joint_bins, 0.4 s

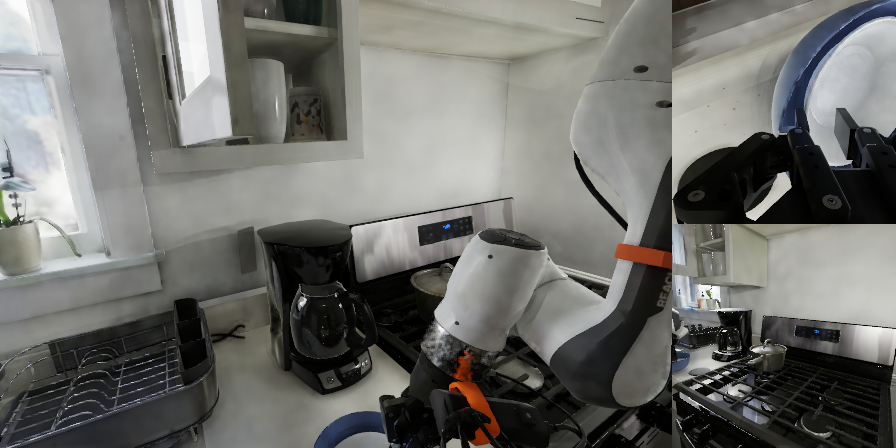R joints 49 16 -3 -147 -21 184 87, 340 409 63, 23 28 -93, 29 89 34, 26. Camera 49 671 494, 84 -49 -22, -51 -86 -5

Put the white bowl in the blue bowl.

106 98 150 114 135 112 116 180
